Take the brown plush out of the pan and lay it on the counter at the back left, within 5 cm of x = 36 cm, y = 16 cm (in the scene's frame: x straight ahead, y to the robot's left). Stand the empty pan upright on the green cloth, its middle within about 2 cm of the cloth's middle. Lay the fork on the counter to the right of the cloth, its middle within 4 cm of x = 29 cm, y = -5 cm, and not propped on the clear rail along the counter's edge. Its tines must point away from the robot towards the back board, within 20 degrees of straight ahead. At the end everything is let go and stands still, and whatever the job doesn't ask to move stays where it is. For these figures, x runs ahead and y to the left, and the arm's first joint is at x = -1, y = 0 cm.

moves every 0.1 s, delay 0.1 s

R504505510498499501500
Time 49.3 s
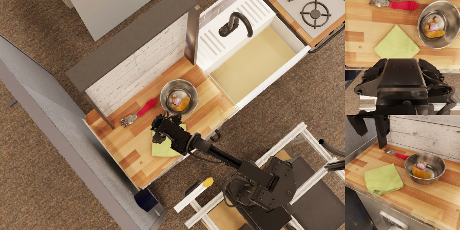C578 R504761296502599511428509431050

R509512517496496502500
R512517525494497504480
R512518528493497504480
R513518527494498503489
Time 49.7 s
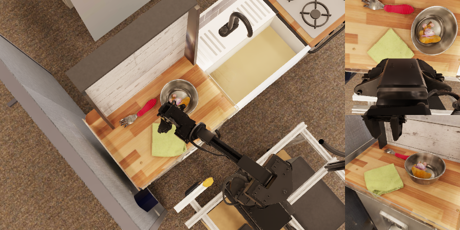C578 R507764304498600505431502428037

R513518527494498503500
R512518527493497504500
R511518529494497504500
R512517530494497504500
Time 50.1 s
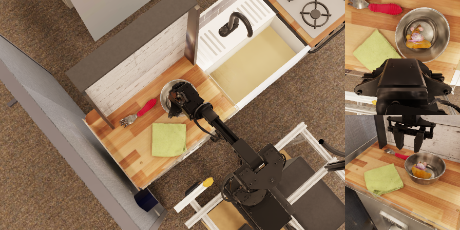C578 R513771314494600494434492425031

R511518530494497504500
R512518528494498503500
R511517524493497503500
R509514520494497503500
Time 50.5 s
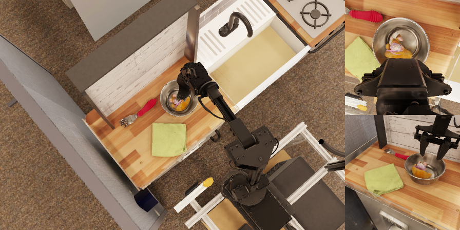C578 R518777327489599487438483423031

R507512517495498502500
R505509513496498502500
R503509509497498502500
R501505504
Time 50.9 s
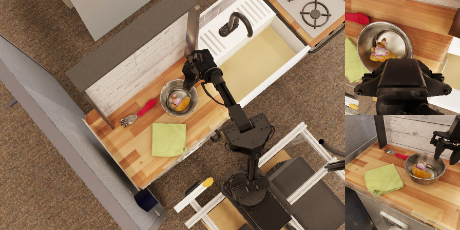C578 R521781334487597481440477423031

R500505502498498500500
R500504503498497501500
R501505504498498501500
R501506504
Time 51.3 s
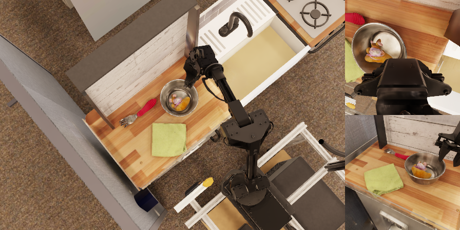C578 R522782336486597479441475423031

R500505504498498501500
R500505503497498501500
R499504502
R498503499
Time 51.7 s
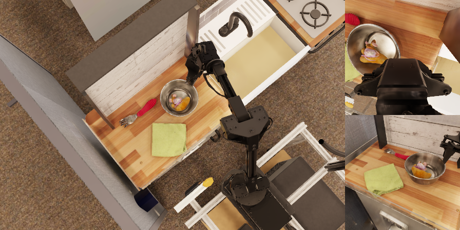C578 R523783339486596477441473424031

R497502497
R497501497
R497501497
R497501497
R498501498
